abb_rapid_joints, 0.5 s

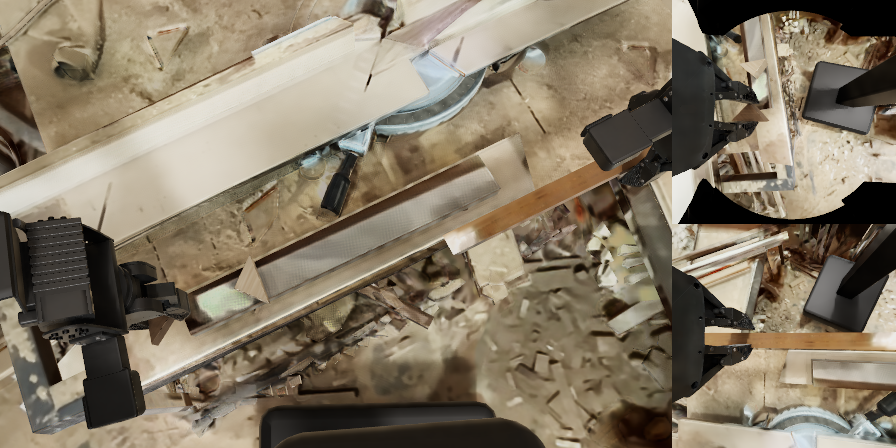R joints -96 -70 98 -109 -1 13 84, 447 -312 147, 0 0 -100, 90 44 0, 28. L joints 2 111 -4 -142 -6 -22 -65, 248 275 149, 0 1 -100, -26 96 1, 35. Camera 157 14 846, 28 6 -96, 1 -100 -6
T_ROB_R: MoveAbsJ [-96.4,-70.1,98.0,-108.9,-1.0,13.1,83.7], vmax, fine, tool0;
T_ROB_R: g_MoveTo 27.9;
T_ROB_L: MoveAbsJ [2.0,111.1,-3.7,-141.7,-6.3,-21.6,-65.3], vmax, fine, tool0;
T_ROB_L: g_MoveTo 34.8;

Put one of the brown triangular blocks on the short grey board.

T_ROB_R: g_MoveTo 8.6;
T_ROB_L: MoveAbsJ [29.5,125.5,25.4,-140.1,3.6,-7.5,-59.1], vmax, fine, tool0;
T_ROB_L: g_MoveTo 14.9;
